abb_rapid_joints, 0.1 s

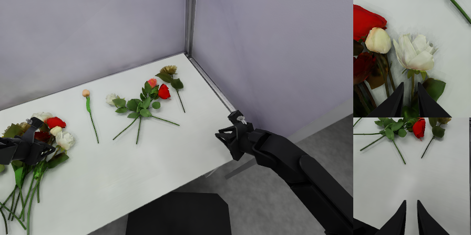R joints 5 32 25 -113 -27 14 43, 433 -116 131, 53 56 -64, 72 -69 0, 16. L joints -18 -51 5 81 44 -28 -46, 393 489 47, 35 -13 -93, -32 -95 1, 20. Torso joints 32. Base. Camera 220 26 606, 50 1 -87, 3 -100 1
T_ROB_R: MoveAbsJ [5.0,32.2,25.2,-113.0,-27.3,13.7,42.6], vmax, fine, tool0;
T_ROB_R: g_MoveTo 16.0;
T_ROB_L: MoveAbsJ [-18.2,-50.8,5.4,81.1,43.6,-27.9,-46.2], vmax, fine, tool0;
T_ROB_L: g_MoveTo 19.6;
Set_torso [31.9];
Set_base [0.0,0.0,0.0];

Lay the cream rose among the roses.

T_ROB_R: g_MoveTo 16.4;
T_ROB_L: MoveAbsJ [-18.1,-50.8,5.3,81.0,43.4,-28.0,-45.9], vmax, fine, tool0;
T_ROB_L: g_MoveTo 21.2;
